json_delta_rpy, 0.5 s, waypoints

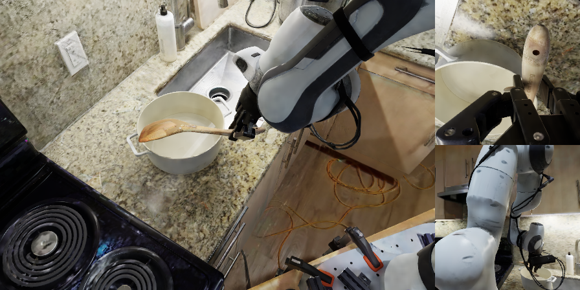R 457 203 340, 20 29 -94, -90 42 -6, 21. Camera 22 424 939, 55 -22 -80, -38 -93 0

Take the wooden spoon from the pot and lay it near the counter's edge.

{"arm": {"position": {"x": 0.2, "y": -38.6, "z": -10.2}, "rotation": {"roll": 1.8, "pitch": -4.9, "yaw": 38.6}, "grip": 0.00}}
